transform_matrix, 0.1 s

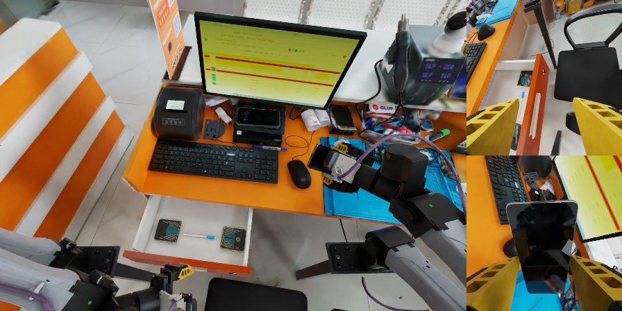R 226 -302 152, 72 45 -53, 69 -38 62, 70. L -74 81 60, 22 -72 -66, -96 -3 -29, 73. Camera -84 -22 707, 52 -1 -86, -2 -100 1
right matrix: -0.076 0.690 0.719 0.226 0.810 -0.378 0.448 -0.302 0.581 0.617 -0.531 0.152; gripper: 0.070
left matrix: -0.188 -0.958 0.217 -0.074 -0.698 -0.025 -0.716 0.081 0.691 -0.286 -0.664 0.060; gripper: 0.073

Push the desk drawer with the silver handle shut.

right matrix: 0.068 0.838 0.541 0.224 0.968 -0.187 0.168 -0.364 0.242 0.513 -0.824 0.127; gripper: 0.057
left matrix: -0.383 -0.765 0.518 -0.062 -0.809 0.007 -0.587 0.097 0.446 -0.644 -0.622 0.016; gripper: 0.030
